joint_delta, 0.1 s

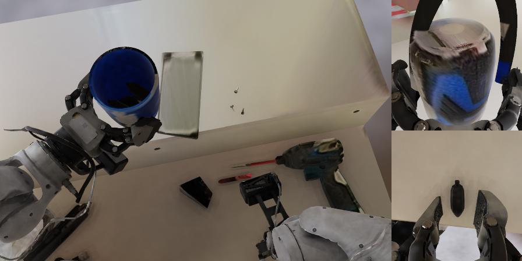R joints 3 -53 -26 -109 11 45 44, 356 -114 19, 16 8 -98, 44 -90 1, 43. L joints 147 46 -110 -109 167 -6 -61, 511 157 289, 76 -64 7, 65 76 0, 116. Camera 210 25 950, 35 4 -94, 11 -99 0

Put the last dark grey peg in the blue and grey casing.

R495498498505498497496501 L500500500500500500500460
